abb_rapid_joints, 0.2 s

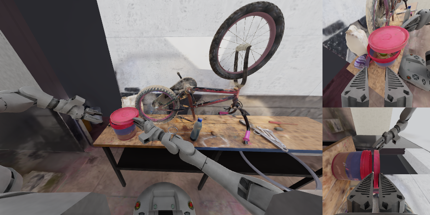R joints -57 -23 -49 -101 -64 3 1, 409 218 214, 61 80 1, 0 -1 100, 18. L joints -24 75 116 -47 -54 -20 -71, 448 492 210, 44 -52 -73, -87 -45 -21, 67. Base. Camera -112 25 627, 86 0 -51, 0 -100 0
T_ROB_R: MoveAbsJ [-56.6,-23.0,-49.1,-101.0,-64.4,3.3,1.4], vmax, fine, tool0;
T_ROB_R: g_MoveTo 18.4;
T_ROB_L: MoveAbsJ [-24.1,75.5,115.7,-47.4,-54.2,-20.1,-71.1], vmax, fine, tool0;
T_ROB_L: g_MoveTo 67.2;
Set_base [0.0,0.0,0.0];

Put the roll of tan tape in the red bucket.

T_ROB_R: MoveAbsJ [-55.5,-21.8,-49.6,-99.2,-64.5,3.6,1.1], vmax, fine, tool0;
T_ROB_R: g_MoveTo 0.0;
T_ROB_L: MoveAbsJ [-24.2,75.5,115.2,-47.4,-54.2,-20.1,-71.1], vmax, fine, tool0;
T_ROB_L: g_MoveTo 69.8;
Set_base [0.0,0.1,0.0];
